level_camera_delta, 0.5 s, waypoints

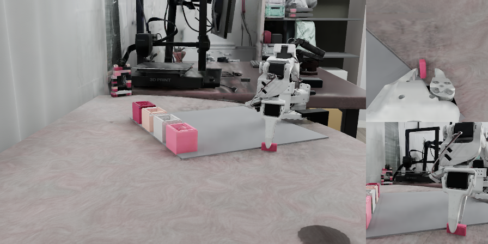R 186 247 800, -6 100 -8, -30 -9 -95, 27. Camera 271, 0 25 97, 100 0 0

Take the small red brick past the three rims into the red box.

R500506499500500500473
